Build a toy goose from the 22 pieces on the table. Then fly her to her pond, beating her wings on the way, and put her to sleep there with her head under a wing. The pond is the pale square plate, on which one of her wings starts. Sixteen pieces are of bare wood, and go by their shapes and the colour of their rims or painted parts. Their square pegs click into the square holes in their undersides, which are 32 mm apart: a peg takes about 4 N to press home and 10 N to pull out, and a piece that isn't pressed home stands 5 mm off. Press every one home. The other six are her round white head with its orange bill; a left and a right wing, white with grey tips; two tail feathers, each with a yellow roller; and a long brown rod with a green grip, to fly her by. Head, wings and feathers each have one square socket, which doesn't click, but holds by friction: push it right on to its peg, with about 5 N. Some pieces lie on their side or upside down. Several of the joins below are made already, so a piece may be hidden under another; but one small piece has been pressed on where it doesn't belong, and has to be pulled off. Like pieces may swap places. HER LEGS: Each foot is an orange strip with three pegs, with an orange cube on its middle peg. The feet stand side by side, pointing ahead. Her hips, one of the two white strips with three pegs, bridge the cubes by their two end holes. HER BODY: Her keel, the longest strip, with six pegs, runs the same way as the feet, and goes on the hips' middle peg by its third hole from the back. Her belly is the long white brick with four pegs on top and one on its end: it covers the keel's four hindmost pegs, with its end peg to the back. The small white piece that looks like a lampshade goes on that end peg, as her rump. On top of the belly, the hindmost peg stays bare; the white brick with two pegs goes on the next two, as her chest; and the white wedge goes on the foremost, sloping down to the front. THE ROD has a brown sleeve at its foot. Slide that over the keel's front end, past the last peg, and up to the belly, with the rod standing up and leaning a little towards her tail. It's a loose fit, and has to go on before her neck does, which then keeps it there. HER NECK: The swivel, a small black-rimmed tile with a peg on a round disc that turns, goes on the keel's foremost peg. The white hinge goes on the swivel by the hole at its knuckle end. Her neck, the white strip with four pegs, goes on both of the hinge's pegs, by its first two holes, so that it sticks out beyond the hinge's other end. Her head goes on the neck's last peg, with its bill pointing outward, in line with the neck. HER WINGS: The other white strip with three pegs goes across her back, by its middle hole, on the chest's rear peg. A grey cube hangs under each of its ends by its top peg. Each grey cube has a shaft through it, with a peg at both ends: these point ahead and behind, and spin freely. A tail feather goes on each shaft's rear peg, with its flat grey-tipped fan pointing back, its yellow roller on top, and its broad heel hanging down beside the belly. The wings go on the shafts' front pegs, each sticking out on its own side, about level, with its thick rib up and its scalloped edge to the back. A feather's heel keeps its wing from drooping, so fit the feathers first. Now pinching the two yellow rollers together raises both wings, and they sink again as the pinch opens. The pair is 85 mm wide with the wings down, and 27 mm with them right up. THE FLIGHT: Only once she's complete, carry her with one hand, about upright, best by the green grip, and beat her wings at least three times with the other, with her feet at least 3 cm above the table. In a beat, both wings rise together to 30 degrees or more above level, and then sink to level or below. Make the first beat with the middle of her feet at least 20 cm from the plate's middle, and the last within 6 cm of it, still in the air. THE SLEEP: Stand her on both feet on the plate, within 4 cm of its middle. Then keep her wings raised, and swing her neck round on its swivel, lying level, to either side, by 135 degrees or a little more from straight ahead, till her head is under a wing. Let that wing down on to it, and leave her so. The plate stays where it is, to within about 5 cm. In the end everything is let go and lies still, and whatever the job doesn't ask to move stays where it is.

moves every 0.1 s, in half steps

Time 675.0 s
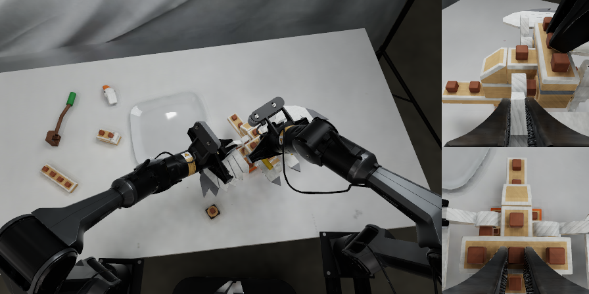C566 R515666324473587542584499554013 L498671323570550551557502418011

L501500494
L501498494
L500500496
L502500496
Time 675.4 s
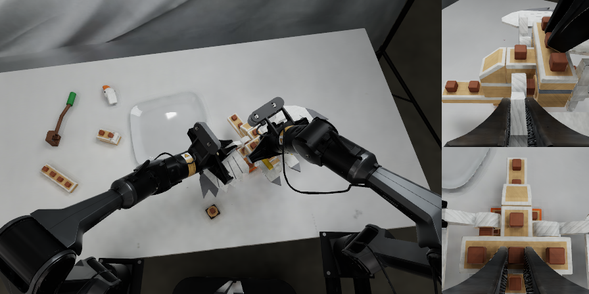C566 R515666324473587542584499555013 L498671323570550551557502418011

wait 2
L503500494
R498498500 L505500492
R493486511506500505490 L516498480500506496490
R488476521509502509490 L525498471500510496490
R488476521511502509490 L525498473500510496490
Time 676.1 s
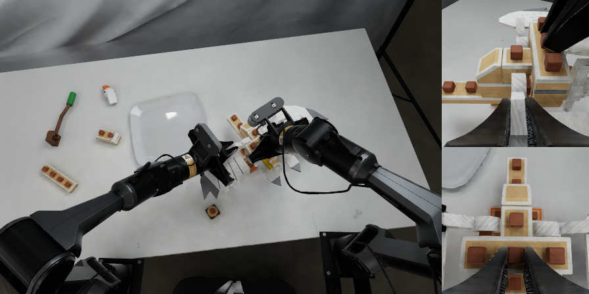C566 R515666323473587542584499555013 L498671322571550550557502418011

R485468527513502511490 L530496467502514496490
R480462532515502514490 L532496463503518494490
R476458536518502516490 L534494463503518494490
R476454538520502518490 L537494460503520494490
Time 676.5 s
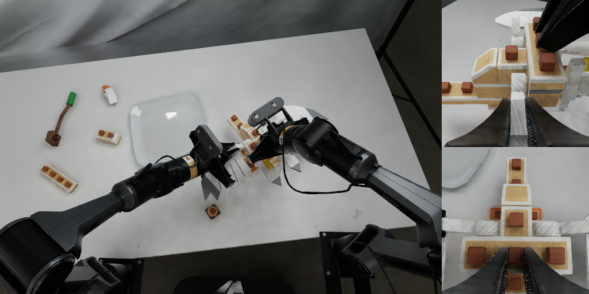C566 R515666323473587542584499555013 L499671321571550550557502418011

R473450541520502518490 L539492456503522494490
R471446543522502520490 L543492452503524492490
R469442547524502523490 L546492449505524492490
R467438549526504523490 L548490445505528492490
R467438549526504523490 L548492445505528492490
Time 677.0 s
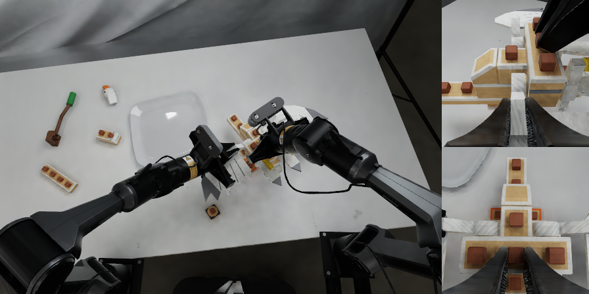C566 R515666323473587542583499555013 L499671321571550550557502418011

R467438549526504523490 L548492445505526492490
R467438549526504523490 L548490445505526492490
R467438549526504523490 L548492445505526492490
R467438549526504523490 L548492445505526492490
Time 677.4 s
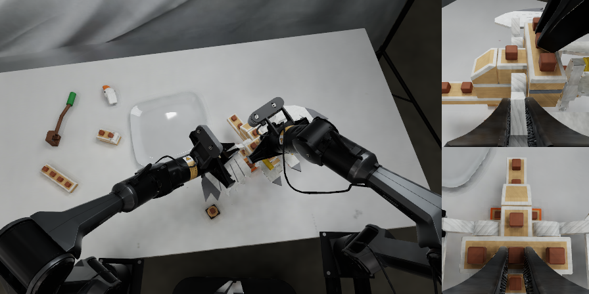C566 R515666323473587542583499555013 L499671321571550550557501418011

R467438549526504523490 L548492445505528492490
R467438549526504523490 L548490445505528492490
R467438549526504523490 L548490445505526492490
R479460530516504516490 L530494467503516494490
R491484513505502507490 L511496489500506498490
R498498502500502502490 L500498504500498500490
R498500500500502500490
R500504496498500500490
L504498498500502500522
